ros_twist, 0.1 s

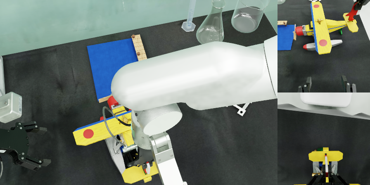R 336 -9 152, 0 1 -100, -15 99 1, 5. L 439 203 113, 1 -72 -70, -100 -2 0, 70. Camera 98 64 821, 51 -12 -85, -23 -97 0

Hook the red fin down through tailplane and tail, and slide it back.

right_twist: {linear: {x: 0.000, y: 0.000, z: -0.016}, angular: {x: 0.00, y: 0.00, z: 0.00}}
right_gripper: {position: 0.000}
left_twist: {linear: {x: 0.000, y: 0.000, z: 0.000}, angular: {x: 0.00, y: 0.00, z: 0.00}}
left_gripper: {position: 0.071}
